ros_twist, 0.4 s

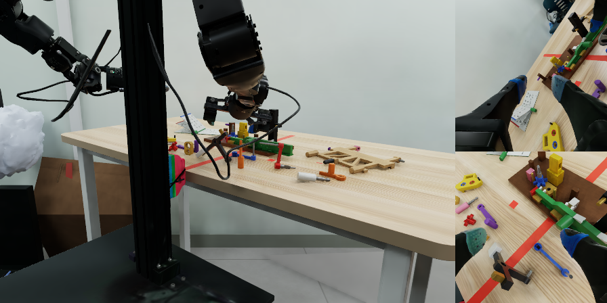R 262 -21 83, 50 66 -56, 69 -69 -21, 94. L 194 159 193, 85 -52 -8, -40 -55 -74, 33. Camera -400 -547 230, 75 61 -25, 63 -77 0

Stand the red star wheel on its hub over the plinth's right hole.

right_twist: {linear: {x: 0.000, y: 0.000, z: 0.000}, angular: {x: 0.00, y: 0.00, z: 0.00}}
right_gripper: {position: 0.094}
left_twist: {linear: {x: 0.012, y: 0.009, z: -0.034}, angular: {x: 0.41, y: -0.37, z: -0.46}}
left_gripper: {position: 0.033}
